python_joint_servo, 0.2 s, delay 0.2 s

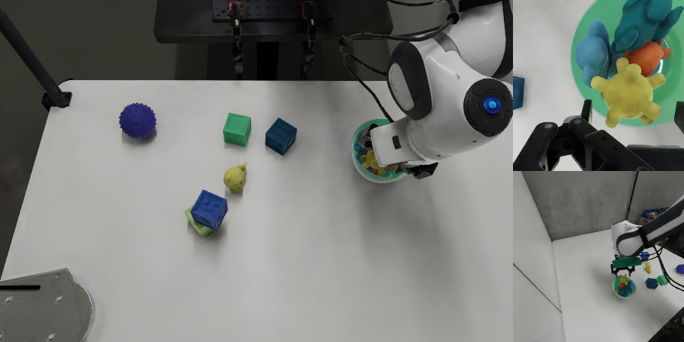R joints 12 49 8 -93 -6 122 55, 562 195 111, -31 -8 -95, 49 84 -23, 79. Camera 956 -73 836, -46 1 -89, 2 100 0
arm.servo_j([0.203, 0.860, 0.139, -1.617, -0.096, 2.135, 0.951])
arm.gripper.move(0.079)

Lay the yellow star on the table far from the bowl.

arm.servo_j([0.204, 0.860, 0.136, -1.666, -0.100, 2.207, 0.955])
